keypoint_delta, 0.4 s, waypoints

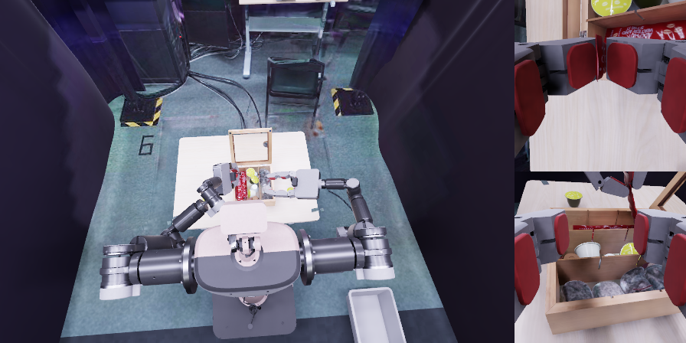R 59 1305 614, -91 38 17, 15 -10 98, 68. L -112 1342 702, 25 78 57, 7 58 -81, 7. Camera 1466, 0 88 47, 100 0 0

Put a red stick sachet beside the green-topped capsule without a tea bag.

R500497504499499498502498507 L499447483502496504503501496
